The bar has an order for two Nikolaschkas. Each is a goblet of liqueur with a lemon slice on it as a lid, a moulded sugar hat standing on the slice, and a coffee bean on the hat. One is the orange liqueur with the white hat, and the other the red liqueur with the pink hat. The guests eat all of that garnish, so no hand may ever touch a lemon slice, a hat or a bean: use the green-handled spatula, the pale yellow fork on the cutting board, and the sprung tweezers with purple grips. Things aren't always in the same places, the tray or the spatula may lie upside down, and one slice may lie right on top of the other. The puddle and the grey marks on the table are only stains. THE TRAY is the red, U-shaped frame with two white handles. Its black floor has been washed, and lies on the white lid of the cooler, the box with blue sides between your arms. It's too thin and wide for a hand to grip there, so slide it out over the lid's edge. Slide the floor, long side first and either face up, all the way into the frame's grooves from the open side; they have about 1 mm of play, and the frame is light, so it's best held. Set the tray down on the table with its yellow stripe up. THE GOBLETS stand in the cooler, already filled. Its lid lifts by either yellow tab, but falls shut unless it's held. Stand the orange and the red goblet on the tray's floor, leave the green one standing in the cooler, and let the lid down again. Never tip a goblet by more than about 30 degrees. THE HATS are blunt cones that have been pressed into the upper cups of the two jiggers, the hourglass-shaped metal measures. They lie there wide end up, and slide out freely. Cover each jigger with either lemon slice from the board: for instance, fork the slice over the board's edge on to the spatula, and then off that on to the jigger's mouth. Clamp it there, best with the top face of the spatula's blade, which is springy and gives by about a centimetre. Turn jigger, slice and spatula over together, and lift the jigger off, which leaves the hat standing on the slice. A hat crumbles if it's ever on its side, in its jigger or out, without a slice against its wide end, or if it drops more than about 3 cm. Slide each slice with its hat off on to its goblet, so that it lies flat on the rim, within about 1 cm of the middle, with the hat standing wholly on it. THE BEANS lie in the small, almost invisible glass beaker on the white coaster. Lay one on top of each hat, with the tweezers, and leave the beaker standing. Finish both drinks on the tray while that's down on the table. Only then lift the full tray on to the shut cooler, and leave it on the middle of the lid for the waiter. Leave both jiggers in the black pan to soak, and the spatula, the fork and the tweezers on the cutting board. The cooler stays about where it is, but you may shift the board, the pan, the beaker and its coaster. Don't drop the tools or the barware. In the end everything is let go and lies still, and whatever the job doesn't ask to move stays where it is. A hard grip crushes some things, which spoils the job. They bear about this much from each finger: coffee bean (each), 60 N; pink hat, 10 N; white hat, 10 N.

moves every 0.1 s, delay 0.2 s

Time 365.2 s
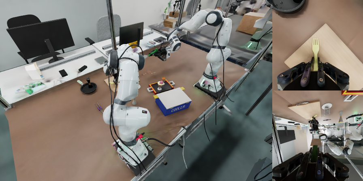C544 R536670560411499454546493411020e662579552 L448735521492599507514495599023e486605423

hold
hold
hold
hold
hold
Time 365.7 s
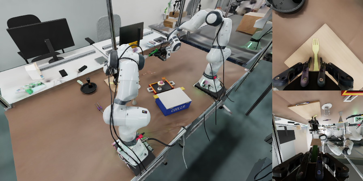C544 R536670560411500454546493411020e662579552 L448735521492599507515495599034e486604423

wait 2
L500485498
L501472497500500499500
L506460485500499492528
L511453470499498485528
L515456456498497479527
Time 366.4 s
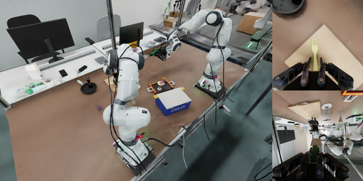C544 R536670560411500454546493411020e662579552 L448731522493599508515493599035e485602421

L518461448498497476515
L517471455498498480500
L520478454498498480500
L524483454498497479500
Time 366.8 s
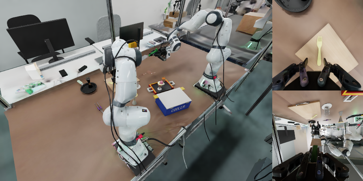C544 R536670560411500454546493411020e662579552 L450720512513599508510490599062e480593413

L522488461498498483500
L521489458497498482500
L522489455497498480500
L519490461498498482500
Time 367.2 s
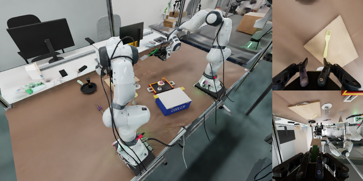C544 R536670560411500454546493411020e662579552 L455717502531595508506489599062e476587406

L518491459498498481500
L520492456498498479500
L519492461498498482500
L519493459498498481500
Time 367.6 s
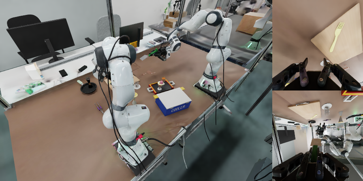C544 R536670560411500454546493411020e662579552 L460716490549587508502490599062e472585402

L521493457497498480500
L520492463497498482500
L519494460497498481500
L520495458498498479500
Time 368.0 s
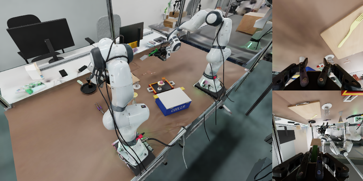C544 R536670560411500454546493411020e662579552 L464716479564577507499492600062e469584400

L518495464498498482500
L517499462497498481500
L518503461496498479500
L517504467496499482500
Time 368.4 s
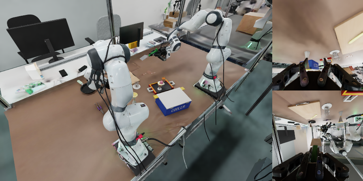C544 R536670560411500454546493411020e662579552 L469715468577564507496493600062e465584399

L517510470496499483500
L518512474497499484500
L518511477497499485500
L516509481497499487500
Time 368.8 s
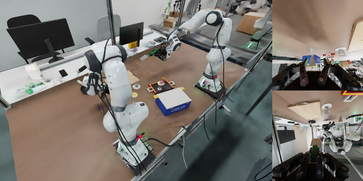C544 R536670560411500454546493411020e662579552 L473717458586551507494496600062e461586400

L514508489497499491500
L514507495498500494500
L514505498498500496500
L513505499498500497500
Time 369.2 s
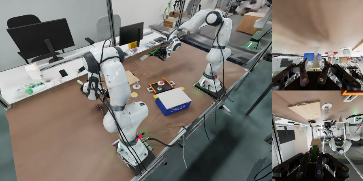C544 R536670560411500454546493411020e662579552 L477720454590543507493498600062e458590402

L511505498
L510507498
L510508498
L509509498
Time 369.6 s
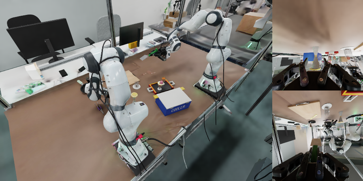C544 R536670560411500454546493411020e662579552 L480721454591541507493498600062e458590403

L507509497
L505508497
L504507497
L503506498
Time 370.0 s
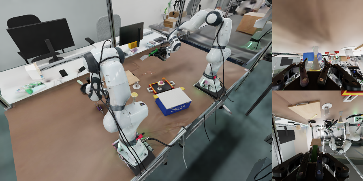C544 R536670560411500454546493411020e662579552 L482721454591540507493498600062e458591404

L503506498
L503506498
L503506498
L503506498
L503505498
L502504499
L500502499
hold
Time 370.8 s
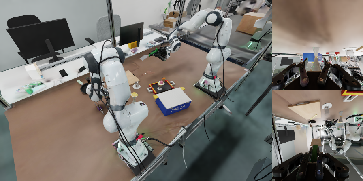C544 R536670560411500454546493411020e662579552 L483723454591541506493499600062e458591404

L498500500
L498500500
L498500500
hold
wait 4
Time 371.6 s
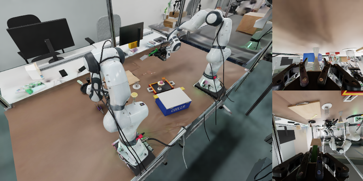C544 R536670560411500454546493411020e662579552 L483723453591541507493499600062e458591405

hold
hold
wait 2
L508502501
L516505501
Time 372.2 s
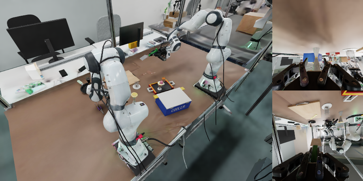C544 R536670560411500454546493411020e662579552 L483723453591541506493500600062e459591405

L524508500
L528510499
L523509498
L520507498
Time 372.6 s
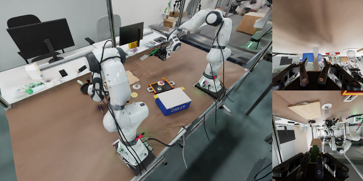C544 R536670560411500454546493411020e662579552 L487724454591540506493501600062e460592406

L517504498
L515503498
L512503498
L512502498
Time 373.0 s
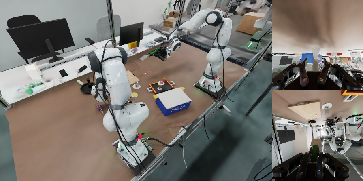C544 R536670560411500454546493411020e662579552 L493726455591540506493502600062e462592407

L511502498
L512501498
L513501498
L512501498
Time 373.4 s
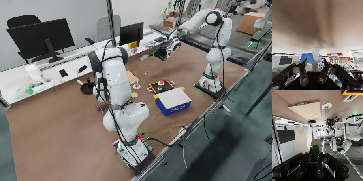C544 R536670560411500454546493411020e662579552 L495727455591540506493502600062e463592408

L509500498
L506500497
L504499497
L503499497
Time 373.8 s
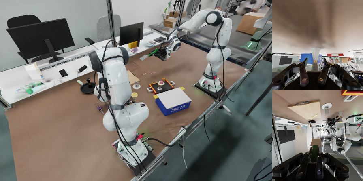C544 R536670560411500454546493411020e662579552 L497727455591540506493502600062e463592408

L503499497
L503499497
L503499497
L503498498
L502497499
L500496499
L499496500
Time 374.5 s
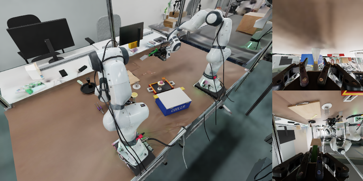C544 R536670560411500454546493411020e662579552 L498728454591541505493501600062e463592408

L499496500
L499496500
L499496500
L499496500
L499496500
L498496500
L499496500
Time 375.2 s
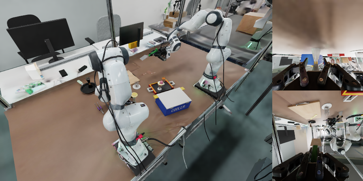C544 R536670560411500454546493411020e662579552 L499728454591541506493500600062e463592408

L499498499
hold
hold
hold
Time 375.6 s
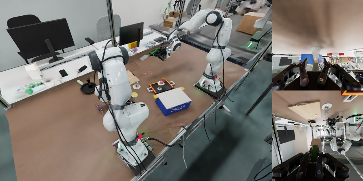C544 R536670560411500454546493411020e662579552 L498727454591541507493500600062e463591407

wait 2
R487500493 L500500500500500500460
R475500487 L500500500500500500460
R462500482 L500500500500500500460
R451500481 L500500500500500500460
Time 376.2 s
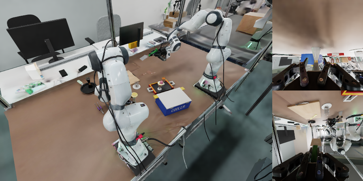C544 R535670558412500453547493412020e662579552 L498727454591541506493500600046e463591407

R447500483 L500500500500500500469
R443503484499503501490 L500491500500500500479
R442505486498503501490 L500482500500500500479
R444506488498503501490 L500475500500500500479
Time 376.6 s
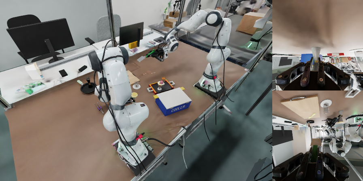C544 R525668550412502452548494412020e658580551 L498727454591541507493500600021e464590406

R445507488498503501490 L499463506
R445507489498503502490 L498455511499498499490
R455507493498504502490 L498460510498498498490
R466508499498504502490 L497462517497497497490
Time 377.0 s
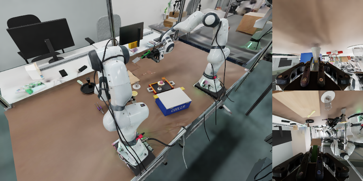C544 R513668544412502452548494413020e653583552 L498721456590542508492497600021e465587403

R477508504499504502490 L496465523497495496490
R483508507499504501490 L496469525497495496490
R485507507500504501490 L494470534497494496490
R486507506500504502490 L492470541497494495490
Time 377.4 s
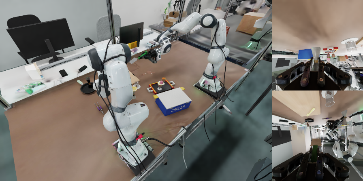C544 R508668543412501452548493413020e650586554 L496712462590542512488496599021e467583398

R486506505500503502490 L493473540498494495490
R486506505500503502490 L493476544498494495490
R486506505500503502490 L492479547498494495490
R487507505500503502490 L493482543497495495490
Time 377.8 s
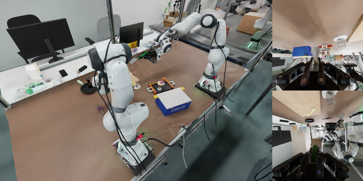C544 R508668543412502452548493412020e650586554 L494705472589541519481496598021e468582397

R487507505500503502490 L492487547497495494490
R488507504500503501490 L492492550497495494490
R489506503500503501490 L492497547497496494490
R490506502500503501490 L492502550497496494490
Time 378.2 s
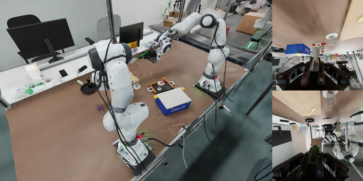C544 R507669544412501452547492412020e649586554 L491700483588540525474496597021e468583398

R490505502 L491504553498495494490
R490505502 L492505550498495494490
R490505502 L491506552497495495490
R490505502 L490507554497495495490
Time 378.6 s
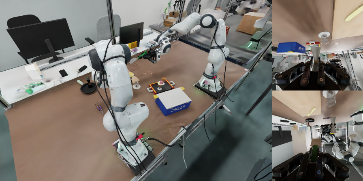C544 R507669544412501453547492412020e649587554 L489698495588537531468496595021e466586402

R490505502 L491507551497496495490
R492505501 L491507553498495495490
R494505501 L491507555498495495490
R497503502 L492508550498495496490
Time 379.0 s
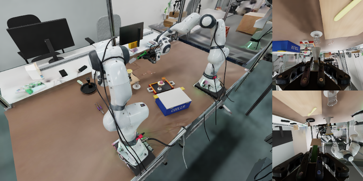C544 R505669544411501454546492411020e648587555 L486698508587535536463496593021e464591407

R499502503 L492508552497495496490
R500500503 L491508554497495496490
R500500503 L493507551498496495490
R501500503 L495507550498496495490
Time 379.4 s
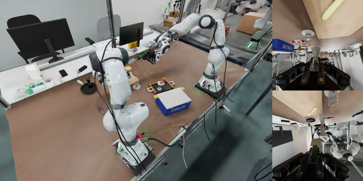C544 R505670543411500454545492411020e647588555 L483698520584533542456497590021e462596411

R501500502 L497507547498497496490
R501500502 L498507544498497496490
R501500502 L500507536498498496490
R501500502 L505504529498499497490
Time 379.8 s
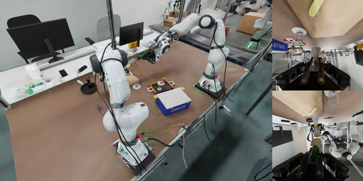C544 R505670544411500454545492411020e647588555 L480697531583531546452497588021e461600415

R501500502 L509502523497500497490
R501500502 L512501520497500498490
L511501517497500498490
L511502515497501498490
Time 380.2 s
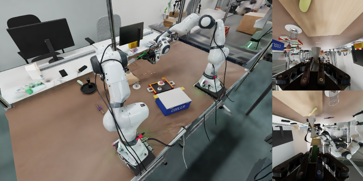C544 R505670544411500455545493411020e647588555 L481696536583530548451497587021e461603417

L511501513497501498490
L510500513497501498490
L511500513498500498490
L510500512498500498490
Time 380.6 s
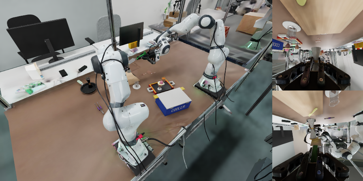C544 R505670544411500455545493411020e647588555 L483695538583530548451498587021e462603417

L509501511498500498490
L507501509497501498490
L506501508497501498490
L505501508497501498490
